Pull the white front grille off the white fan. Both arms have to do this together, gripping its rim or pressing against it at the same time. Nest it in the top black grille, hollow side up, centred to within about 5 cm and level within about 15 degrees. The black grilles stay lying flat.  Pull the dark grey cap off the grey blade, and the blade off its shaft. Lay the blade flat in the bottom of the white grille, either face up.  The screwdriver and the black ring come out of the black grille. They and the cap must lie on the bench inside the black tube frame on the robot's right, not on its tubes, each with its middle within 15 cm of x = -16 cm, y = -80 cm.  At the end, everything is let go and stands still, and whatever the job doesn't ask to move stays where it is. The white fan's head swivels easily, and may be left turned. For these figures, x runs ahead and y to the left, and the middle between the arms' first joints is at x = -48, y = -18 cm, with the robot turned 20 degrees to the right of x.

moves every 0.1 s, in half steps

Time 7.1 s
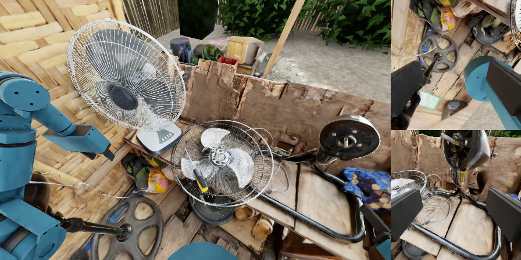C549 R608606269514535593599500486072e590592125 L401609313502600502600499490072e388583258

R487510508498498502500e497504508
R443532531495494513500e490518531 L502504498
R387560562491488523500e482532565 L502504498
R329578587487480530500e473542598
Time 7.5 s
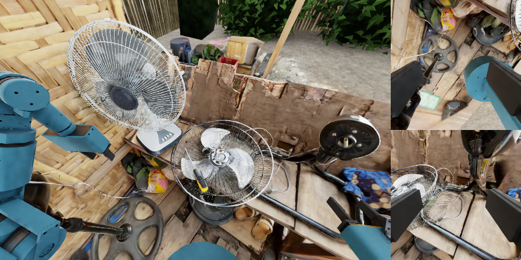C549 R591617278503541591599509492072e588596135 L401609313502600502600499490072e388583258

R280580601484472532500e469544625
R242572601477466529500e464540649
R221558592476460521500e458528668
R219546576475458509500e455512679
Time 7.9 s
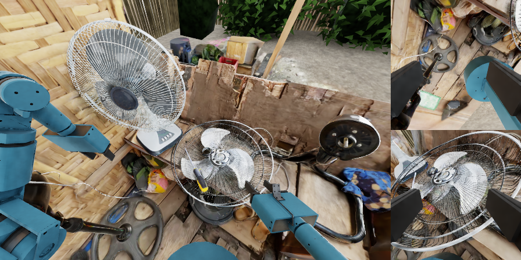C549 R537634297473556578595527514072e581603166 L401609313502600502600499490072e388583258

R243538557475458497500e451492683
R281528542478460485500e451474677
R333524534481468476500e453458665
R385516534488476469500e457448646
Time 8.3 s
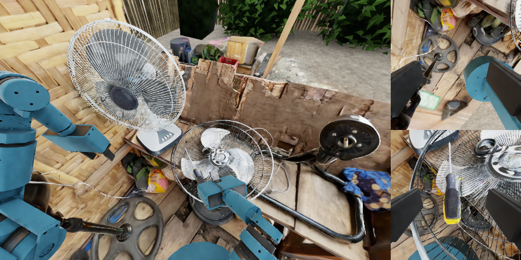C549 R497643305464572559592518535072e571597201 L401609313502600502599499490072e388583258

R434510536492482467500e460444622
R464502537494488470500e465446597
R484496532499494476500e472456568
R492494521500498486500e482474538
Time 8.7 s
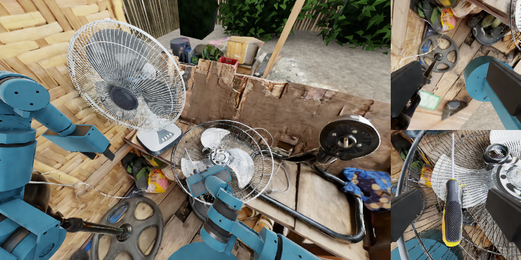C549 R492645312476581554591500541072e566588220 L401609313502600502599499490072e388583258

R493492507e493490513
R492494499
R492496497
R492498497
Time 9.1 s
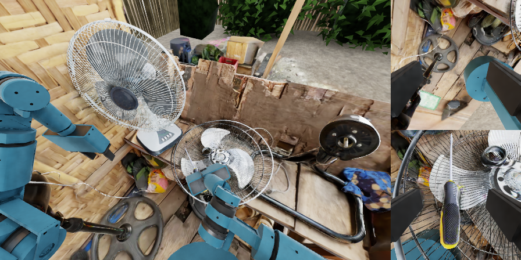C549 R492645313477581554591498541072e565587221 L401609313502600502599499490072e388583258

R492498497
R496498498
R496496498
R496498497
R496498498
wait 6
R498512498500500500493
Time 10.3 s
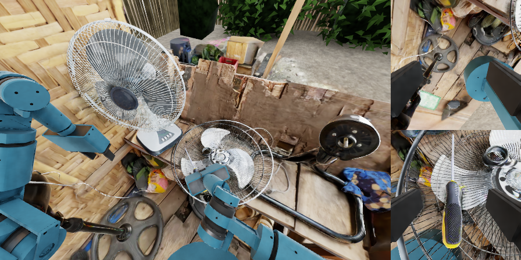C549 R491645313477581554591499541070e564587221 L401609313502600502599499490072e388583258

R496524497500502500493
R498528496500502500487
R496528497500502500489e510494515
R496528497e513490521
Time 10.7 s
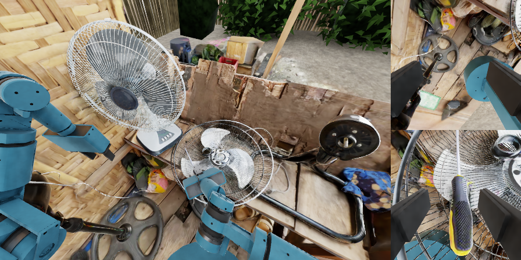C549 R488650311477581554592500540055e564586222 L401609313502600502599499490072e388583258

R500522502
R502524500
R500526498
R500528500e503492512
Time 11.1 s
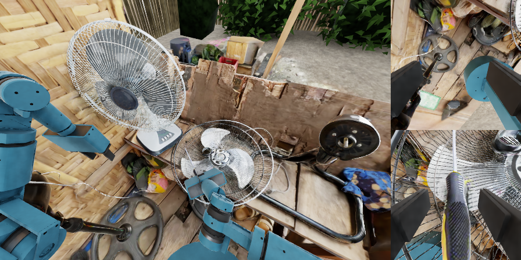C549 R489655312477581554592500539055e564586223 L401609313502600502599499490072e388583258

R500528500e504490516
R502520504
R502510500500500498493
R500502500500500500493
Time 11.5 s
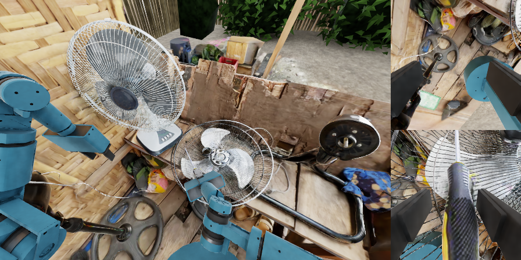C549 R489659312477581554592499540049e564585224 L401609313502600502599499490072e388583258

R500500500500500500487
R500500500500500500487
R498500500500500500487
R500500500500500500487
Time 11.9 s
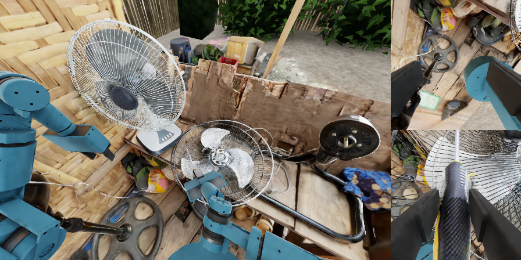C549 R489659312477581554592499539032e564585224 L401609313502600502599499490072e388583258

R500500500500500500487
R500500500500500500487
R498500500500500500493
R500500500500500500493
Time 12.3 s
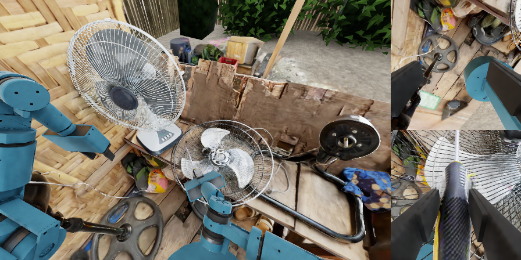C549 R489659312478581554592499539031e565585224 L401609313502600502599499490072e388583258

R504466498500500500493
R508432497
R535424492504502502490e567502518
R564430482506504503490e592510509
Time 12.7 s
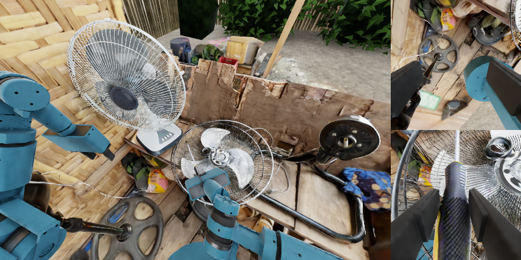C549 R493646310478580556592499538031e573585226 L401609313502600502599499490072e388583258

R582438478504504502490
R584436476504504502490
R586436476506504501490
R586438476506504501490
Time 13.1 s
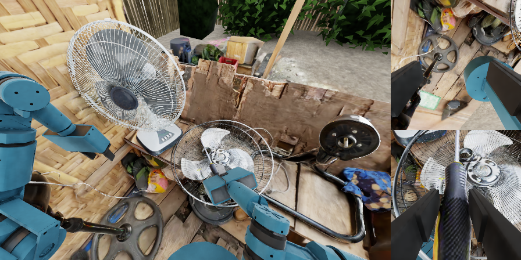C549 R511632305479577560594499535031e591588223 L401609313502600502599499490072e388583258

R584436476504504503490
R584436476504506503490
R586436476506506501490
R585436474506504501490
